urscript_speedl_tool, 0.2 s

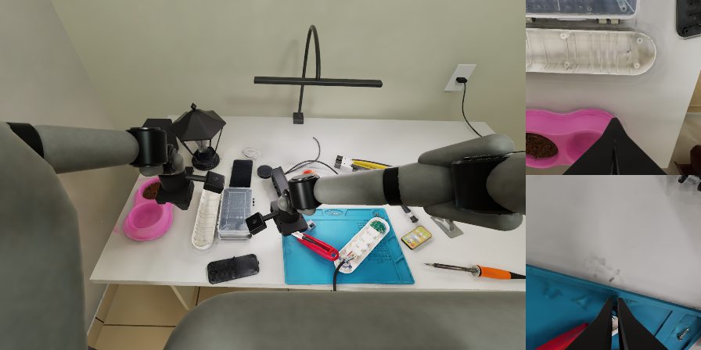R 70 638 383, 0 100 1, -33 -1 94, 4. L -192 525 387, 0 100 0, 2 0 -100, 0. Base. Camera 658, 1 73 69, 100 -1 0

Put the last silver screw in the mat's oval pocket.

speedl(in_tool([0.011, 0.015, -0.037, -0.04, 0.01, -0.02]), a=5) # right
rq_move(255) # right
speedl(in_tool([0.000, 0.000, 0.000, 0.00, 0.00, 0.00]), a=5) # left
rq_move(255) # left
set_base([0.000, 0.000, 0.00])
